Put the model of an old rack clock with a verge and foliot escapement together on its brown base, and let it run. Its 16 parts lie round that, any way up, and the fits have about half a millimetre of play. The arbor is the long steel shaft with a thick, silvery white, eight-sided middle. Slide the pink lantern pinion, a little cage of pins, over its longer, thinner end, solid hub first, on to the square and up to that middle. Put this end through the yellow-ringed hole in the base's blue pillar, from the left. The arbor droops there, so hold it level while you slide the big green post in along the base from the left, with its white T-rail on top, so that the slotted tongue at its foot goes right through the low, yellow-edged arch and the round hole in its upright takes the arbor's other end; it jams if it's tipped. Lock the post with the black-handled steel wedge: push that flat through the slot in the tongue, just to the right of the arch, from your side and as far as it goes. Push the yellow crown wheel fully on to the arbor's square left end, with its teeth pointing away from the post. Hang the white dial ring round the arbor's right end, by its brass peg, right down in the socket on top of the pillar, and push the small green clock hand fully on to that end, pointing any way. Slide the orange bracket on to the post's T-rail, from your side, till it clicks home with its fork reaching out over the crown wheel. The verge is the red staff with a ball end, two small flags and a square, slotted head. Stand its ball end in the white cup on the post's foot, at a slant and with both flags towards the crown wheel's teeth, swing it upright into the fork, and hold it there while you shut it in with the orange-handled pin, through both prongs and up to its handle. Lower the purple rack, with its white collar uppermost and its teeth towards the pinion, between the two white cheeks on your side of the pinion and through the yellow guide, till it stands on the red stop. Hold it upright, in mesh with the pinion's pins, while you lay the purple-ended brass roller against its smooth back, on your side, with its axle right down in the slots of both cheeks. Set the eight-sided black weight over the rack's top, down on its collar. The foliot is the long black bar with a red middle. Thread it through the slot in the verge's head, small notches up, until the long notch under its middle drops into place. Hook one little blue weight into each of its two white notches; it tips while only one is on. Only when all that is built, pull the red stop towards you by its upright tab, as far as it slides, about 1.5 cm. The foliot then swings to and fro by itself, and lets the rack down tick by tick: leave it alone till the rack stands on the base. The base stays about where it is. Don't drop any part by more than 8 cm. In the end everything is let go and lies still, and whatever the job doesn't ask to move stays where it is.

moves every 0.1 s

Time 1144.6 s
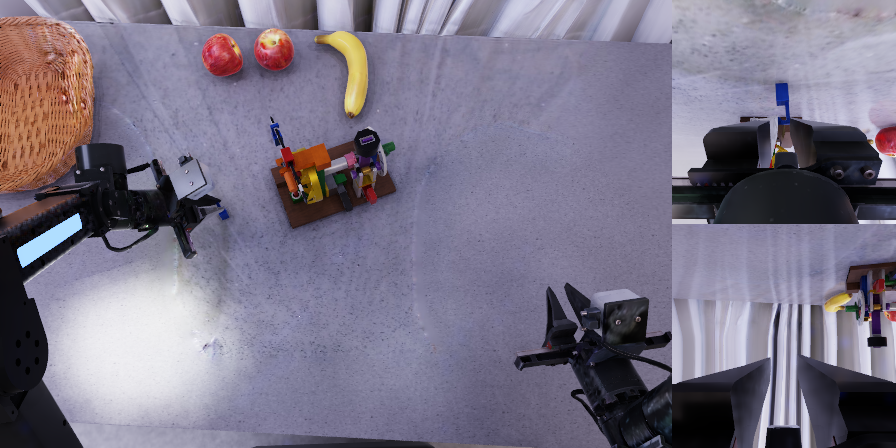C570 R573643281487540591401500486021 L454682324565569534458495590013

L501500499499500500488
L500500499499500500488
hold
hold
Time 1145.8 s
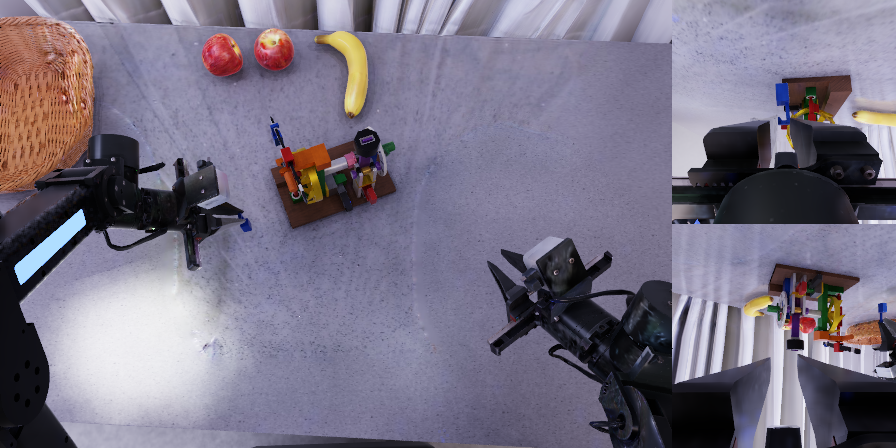C570 R554640290451548573418505443021 L466669314576563518477500597013

R435502520499461497504 L545464463505523486490
R433506517499462498500 L540466465505520487490
R433513512500464499505 L530473474505515490490
R434517508500466500500 L523480481504511493490
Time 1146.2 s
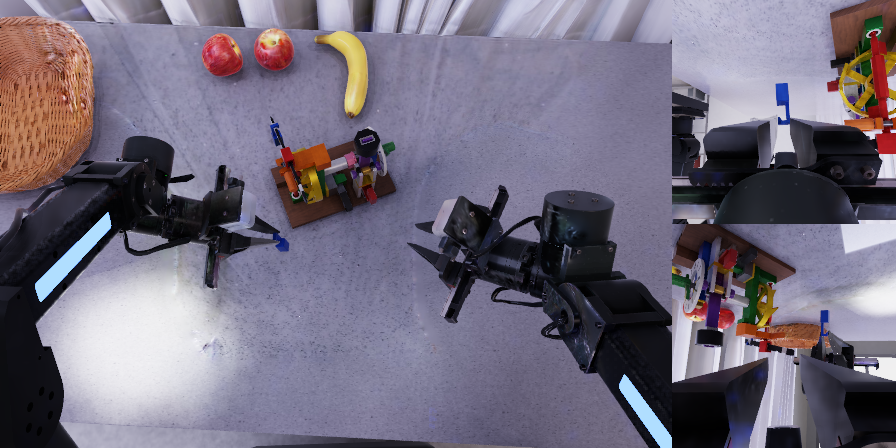C570 R528641298425551541455506411024 L482658303586551500502497600012

R435521505501469501500 L512488490502506496490
R436522504502472503500 L505491496502502497490
R443526504501481502500 L501494499
R449528505499490501500 L501494500
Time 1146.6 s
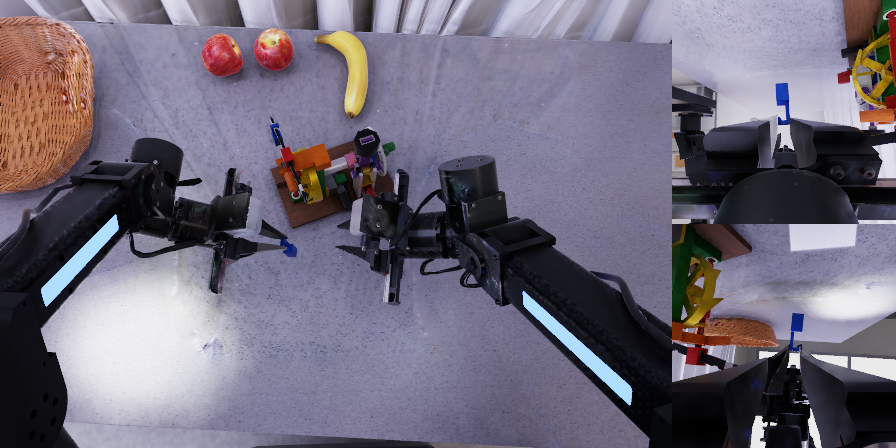C570 R502651301414549512490507401026 L485657300587549496507495600012

R461525500497495500500 L501494501
R469523497496497499500 L501494501
R484514497497499499500 L501496500
R494508498 L500498500
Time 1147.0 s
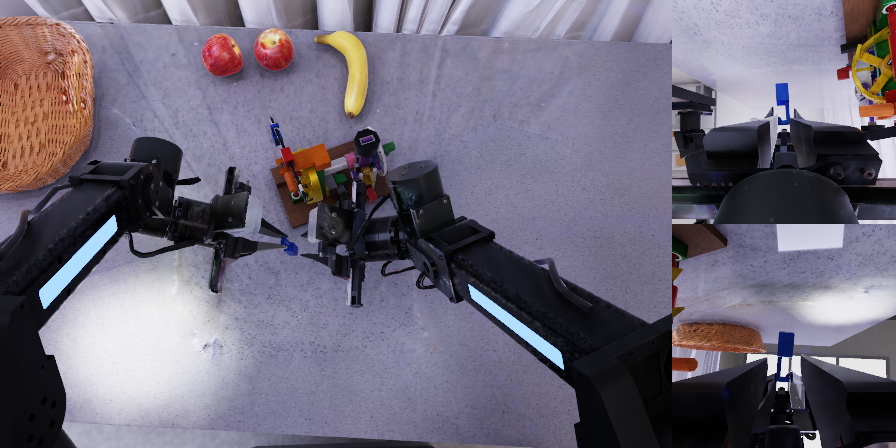C570 R491657300414550508494505400026 L485656300588547496507494600012

R501504500
R501505499
R501505498
R501504498
R501504499
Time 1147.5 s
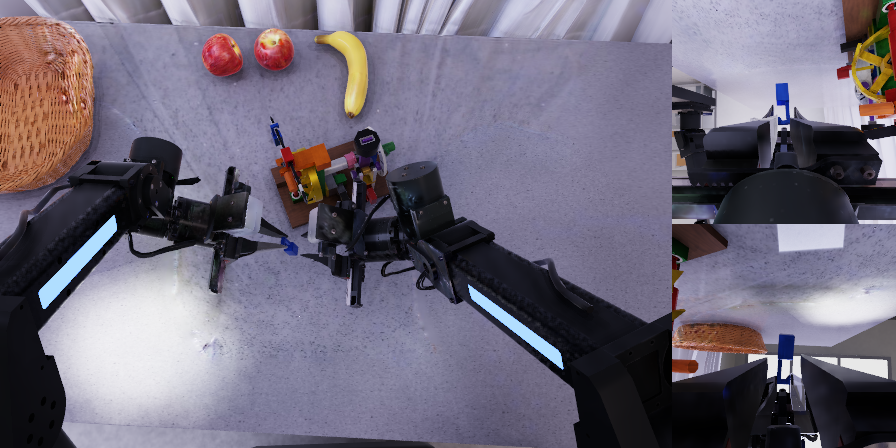C570 R492658300414550508494505400026 L485656300588547496507494600012

R500502500
hold
hold
hold
R497503501500501501500
